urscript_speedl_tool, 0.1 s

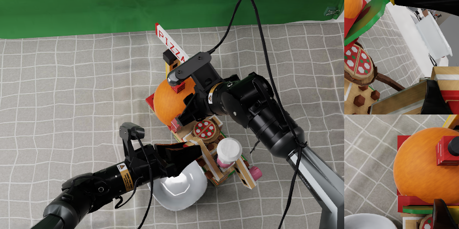R 47 754 343, -31 87 38, 78 0 63, 25. L 36 761 240, 89 15 43, 35 -82 -45, 31. Camera 929, 0 92 38, 100 0 0

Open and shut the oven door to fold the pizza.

speedl(in_tool([0.000, 0.000, 0.000, 0.00, 0.00, 0.00]), a=5) # right
rq_move(224) # right
speedl(in_tool([-0.004, 0.050, 0.002, 0.17, -0.02, 0.64]), a=5) # left
rq_move(209) # left
